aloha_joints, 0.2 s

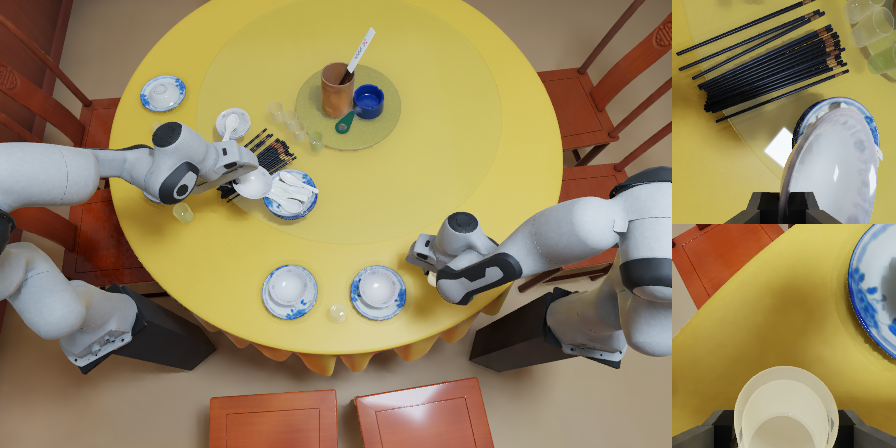R joints 12 15 -7 -150 38 160 -72, 120 -280 61, -18 2 -98, 40 92 -5, 47. L joints 4 -2 -4 -147 -18 159 -3, 337 298 221, 11 -28 -95, 27 -92 30, 4. Camera -225 -5 1264, 39 2 -92, 1 -100 -1
[0.075, -0.042, -0.076, -2.557, -0.315, 2.776, -0.058, 0.05, 0.212, 0.260, -0.124, -2.621, 0.658, 2.786, -1.265, 0.60]

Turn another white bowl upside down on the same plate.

[0.044, 0.022, -0.112, -2.504, -0.228, 2.833, -0.240, 0.00, 0.091, 0.234, -0.069, -2.578, 0.840, 2.668, -1.503, 0.47]
